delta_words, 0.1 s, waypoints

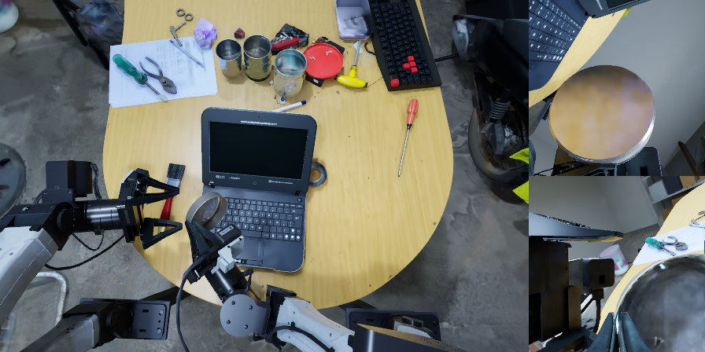R -139 539 50, -59 -3 80, 70 47 53, 5. L -177 543 82, 96 24 11, 14 -82 56, 98. Camera 723, 0 96 27, 100 0 0

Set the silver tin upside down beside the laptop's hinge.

R up 11 away 3 tipaway 1 cw 2 tipleft 1 close 5 L down 1 tipaway 0
